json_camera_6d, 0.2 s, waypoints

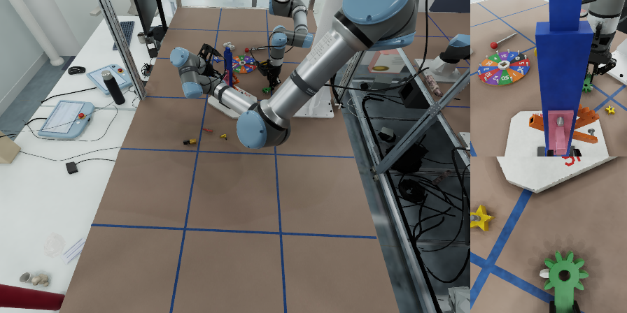R 227 -430 1489, -1 56 83, -43 -75 51, 18. L -77 -410 1220, 48 -5 88, 75 55 -38, 22. Camera 1006, 0 -57 -82
{"right": {"position": [0.227, -0.430, 1.489], "rotation": [-0.904, 0.351, -0.245, -0.428, -0.748, 0.507], "gripper": 0.018}, "left": {"position": [-0.077, -0.410, 1.220], "rotation": [0.462, -0.836, -0.297, 0.747, 0.547, -0.377], "gripper": 0.022}}

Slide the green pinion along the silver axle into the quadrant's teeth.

{"right": {"position": [0.218, -0.454, 1.453], "rotation": [-0.859, 0.384, -0.339, -0.510, -0.695, 0.506], "gripper": 0.000}, "left": {"position": [-0.077, -0.410, 1.220], "rotation": [0.462, -0.836, -0.296, 0.747, 0.547, -0.377], "gripper": 0.022}}
